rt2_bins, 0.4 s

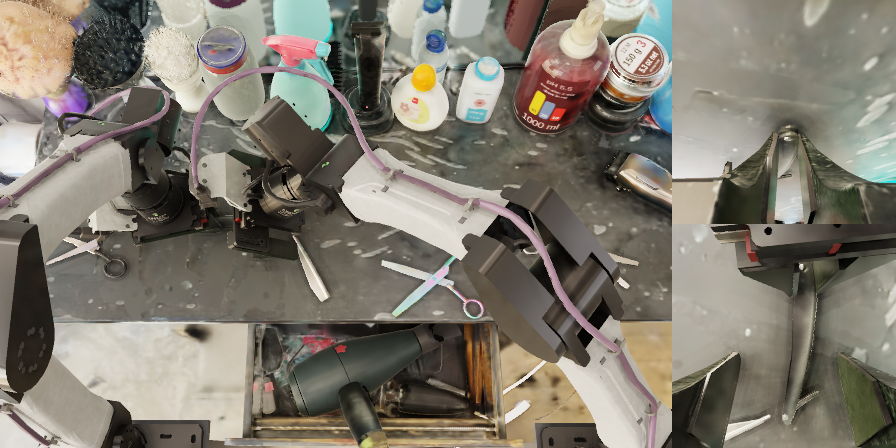R 298 153 21, -7 70 -71, 100 9 -1, 79. L 304 220 14, -1 -6 -100, 98 18 -2, 16. Camera 6 4 848, 33 4 -94, 1 -100 -4

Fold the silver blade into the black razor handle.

0 129 128 130 128 128 128 27 128 128 129 128 128 128 255
